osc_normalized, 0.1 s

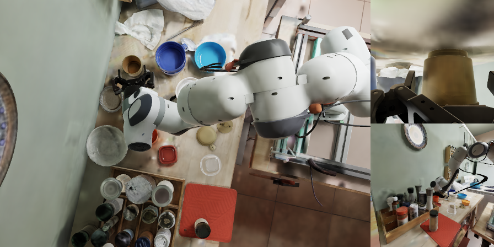R 651 54 31, 34 -79 -50, 92 40 0, 88. Camera 392 327 1178, 2 -10 -99, -98 -22 0

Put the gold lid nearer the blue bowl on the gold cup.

[-0.059, 0.064, 0.104, 0.015, 0.001, -0.003, -1.00]
